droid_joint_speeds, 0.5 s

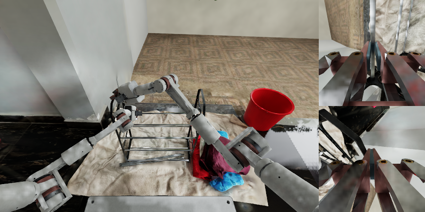R joints 152 -105 -126 -60 42 62 -104, 662 228 561, 43 71 -55, 29 47 84, 0. L joints -114 -88 139 -80 9 62 39, 768 144 325, 66 -12 -74, -74 0 -67, 8. Torso joints 106. Base. Camera 113 1 1051, 71 0 -71, 0 -100 0

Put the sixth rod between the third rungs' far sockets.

[0.00, 0.00, 0.00, 0.00, 0.00, -0.01, -0.01, 1.00, 0.00, 0.02, -0.01, -0.01, -0.01, 0.00, 0.01, 1.00, 0.000, 0.000, 0.000, 0.000]
